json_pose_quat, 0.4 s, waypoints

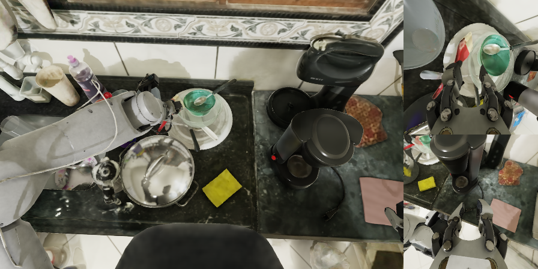R 253 -457 252, 77 29 -57, 35 -94 -1, 29. L 582 101 103, 52 -26 -82, 26 -86 43, 35. Camera 186 -9 804, 40 2 -92, 4 -100 0
{"right": {"position": [0.253, -0.457, 0.252], "rotation": [0.085, -0.872, -0.154, -0.456], "gripper": 0.029}, "left": {"position": [0.582, 0.101, 0.103], "rotation": [0.185, 0.935, 0.185, 0.241], "gripper": 0.035}}

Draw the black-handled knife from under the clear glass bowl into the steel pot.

{"right": {"gripper": 0.028}, "left": {"position": [0.585, 0.100, 0.096], "rotation": [0.183, 0.935, 0.185, 0.241], "gripper": 0.029}}
